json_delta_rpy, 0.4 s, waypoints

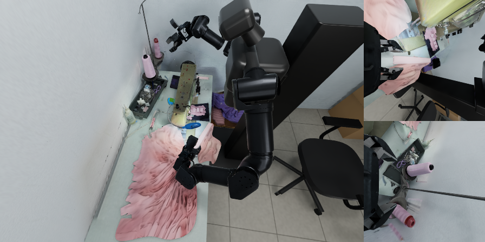R 462 -434 272, 76 31 -57, 37 -93 0, 107. L 176 247 67, -34 -73 -60, -91 42 0, 46. Camera 207 638 955, 7 -53 -84, -99 -13 0

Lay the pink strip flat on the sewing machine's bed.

{"left": {"position": {"x": -31.3, "y": -68.0, "z": -29.0}, "rotation": {"roll": -4.2, "pitch": 1.7, "yaw": -0.5}}}
